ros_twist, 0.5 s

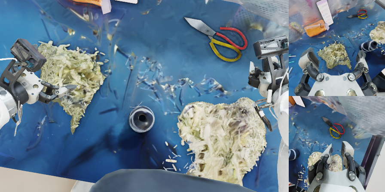R 473 -224 172, 66 28 -70, 38 -92 -1, 27. L 373 266 209, 71 -45 -54, -54 -84 0, 120. Camera 194 20 1053, 17 3 -99, 16 -99 0

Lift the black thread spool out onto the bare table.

right_twist: {linear: {x: 0.026, y: 0.030, z: -0.059}, angular: {x: -0.14, y: 0.15, z: 0.39}}
right_gripper: {position: 0.024}
left_twist: {linear: {x: -0.044, y: -0.113, z: -0.055}, angular: {x: 0.00, y: 0.00, z: -0.43}}
left_gripper: {position: 0.120}
